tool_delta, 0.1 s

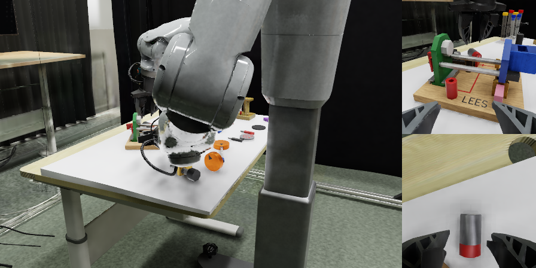R -195 335 1194, -18 97 17, 73 1 68, 42. L -124 323 930, -33 27 91, 94 0 34, 49. Camera 389, 0 32 95, 100 0 0

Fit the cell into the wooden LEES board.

R500501512500500500499 L500500500500500500501
